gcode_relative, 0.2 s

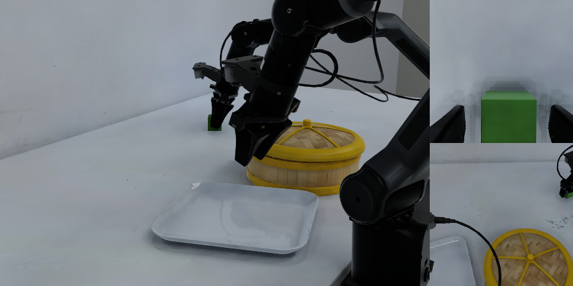R 557 -208 23, 26 15 -95, 48 -88 -1, 59. L 214 242 119, 36 -4 -93, 13 99 0, 32. Camera -192 984 387, 51 -81 -29, -85 -53 0

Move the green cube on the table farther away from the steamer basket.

T1 G91 G1 X-0.5 Y-0.4 Z1.5 A0.0 B0.0 C0.0 S59.8
T2 G91 G1 X0.0 Y0.0 Z0.0 A0.0 B0.0 C0.0 S31.9
